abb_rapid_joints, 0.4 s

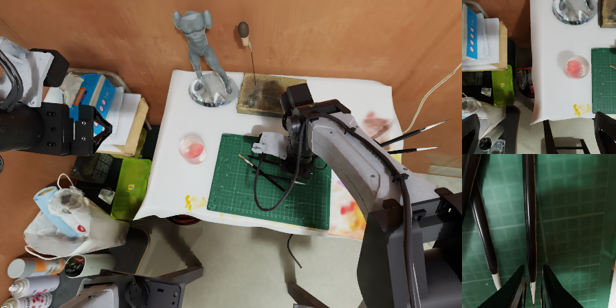R joints 20 115 82 -55 0 -60, 352 -100 26, 2 1 -100, 99 -17 2, 16. L joints 14 77 98 -83 6 12, 279 280 301, 48 0 -88, 0 -100 0, 98. Camera 133 -20 638, 35 12 -93, 15 -99 -8
T_ROB_R: MoveAbsJ [20.1,115.0,81.6,-55.2,-0.3,-60.2], vmax, fine, tool0;
T_ROB_R: g_MoveTo 15.7;
T_ROB_L: MoveAbsJ [13.7,77.4,97.7,-82.6,6.3,12.3], vmax, fine, tool0;
T_ROB_L: g_MoveTo 98.2;

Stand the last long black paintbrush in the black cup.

T_ROB_R: MoveAbsJ [20.1,116.8,81.7,-55.1,0.3,-60.1], vmax, fine, tool0;
T_ROB_R: g_MoveTo 16.6;
